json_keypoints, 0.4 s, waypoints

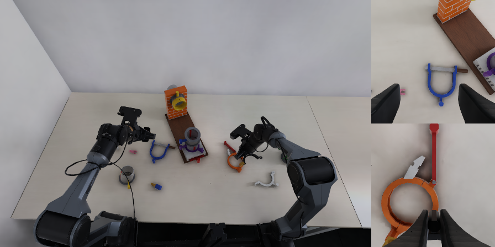R 329 -210 61, 12 12 -99, 67 -74 -1, 11. L 320 235 231, 56 -11 -82, -18 -98 1, 60. Camera -117 41 929, 57 2 -82, 3 -100 0
{"right": {"points": [315.4, -224.8, 179.0, 318.7, -198.6, 60.8, 339.9, -221.8, 60.5]}, "left": {"points": [253.1, 248.2, 330.1, 312.6, 195.2, 231.9, 327.2, 273.8, 230.9]}}

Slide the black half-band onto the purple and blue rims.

{"right": {"points": [239.0, -81.6, 187.0, 243.8, -60.9, 68.4, 258.7, -74.2, 68.4]}, "left": {"points": [252.9, 248.3, 330.1, 312.5, 195.0, 232.0, 327.2, 274.1, 230.9]}}
